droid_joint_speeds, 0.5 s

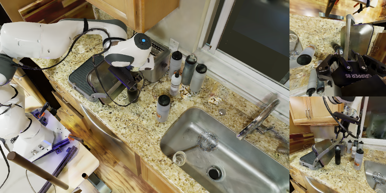R joints -35 6 1 -109 19 104 -40, 490 -231 571, 1 35 -94, -1 94 34, 46. Camera 55 -740 1436, 40 36 -84, 66 -75 -1

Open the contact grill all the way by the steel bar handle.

[-0.01, 0.01, 0.00, 0.06, -0.01, -0.05, 0.01, 0.45]
